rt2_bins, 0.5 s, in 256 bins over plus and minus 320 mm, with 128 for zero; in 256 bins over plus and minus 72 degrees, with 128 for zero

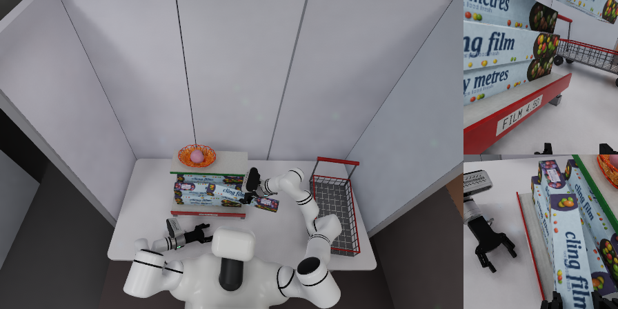R 379 -40 256, 19 47 -86, 97 -21 10, 37. L 286 103 37, 43 -84 -33, -84 -50 19, 62. Camera -151 11 1329, 57 1 -82, 5 -100 3

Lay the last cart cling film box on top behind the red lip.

0 127 182 125 125 120 147 145 128 128 128 128 128 128 0
